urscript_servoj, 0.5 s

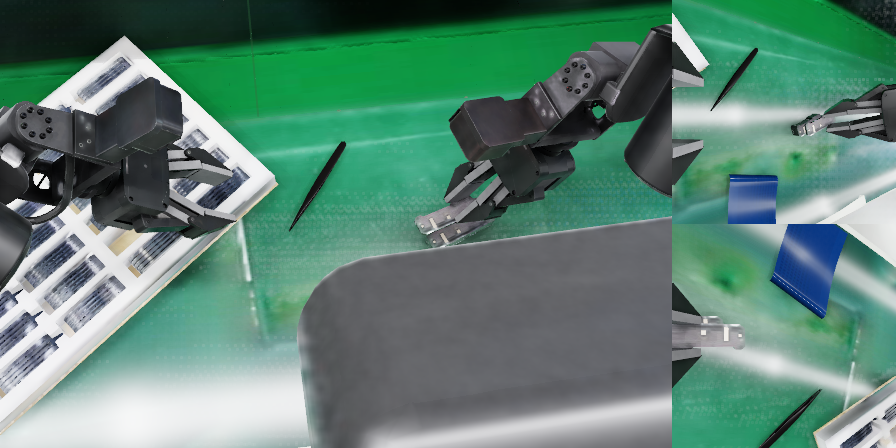R joints -30 -45 52 -104 6 21 70, 358 -108 69, -15 49 -86, 95 30 0, 18. L joints -12 51 -27 -112 7 24 -65, 368 146 126, 0 -70 -71, -100 0 0, 41. Camera 45 66 881, 35 -4 -94, -11 -99 0
servoj([-0.5213, -0.7882, 0.9114, -1.8142, 0.1069, 0.3655, 1.2177]) # right
rq_move(211) # right
servoj([-0.2026, 0.8844, -0.4740, -1.9550, 0.1192, 0.4217, -1.1352]) # left
rq_move(158) # left

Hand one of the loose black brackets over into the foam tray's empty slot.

servoj([-0.4970, -0.6877, 0.8805, -1.9086, 0.0886, 0.5955, 1.1452]) # right
rq_move(255) # right
servoj([-0.2195, 0.8314, -0.5240, -1.9320, 0.0798, 0.4325, -1.1124]) # left
rq_move(159) # left
